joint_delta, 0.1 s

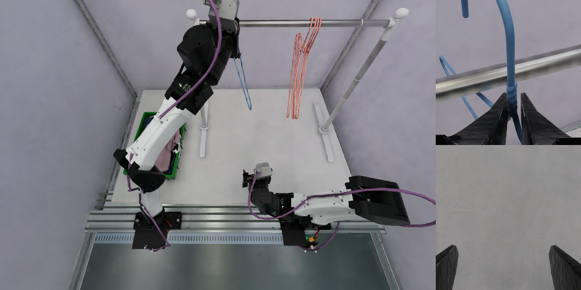R joints 81 70 14 33 68 22, 189 -94 101, 97 19 -16, 20 -98 1, 59. L joints -45 109 134 -9 -21 9, 423 -17 557, 89 -38 26, -38 -92 -4, 8. Camera -117 20 847, 50 3 -87, 1 -100 -4

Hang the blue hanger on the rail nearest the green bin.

R500500500500500500501 L530516476496557499492
